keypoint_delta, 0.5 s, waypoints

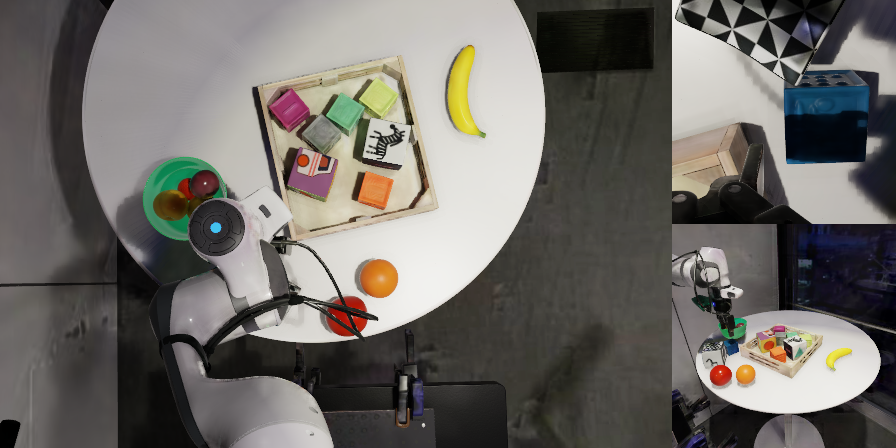R -151 1095 52, -2 100 -1, -100 -2 7, 87. Camera 1200, 0 100 8, 100 0 0

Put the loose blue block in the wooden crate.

R503560497509499506499503501
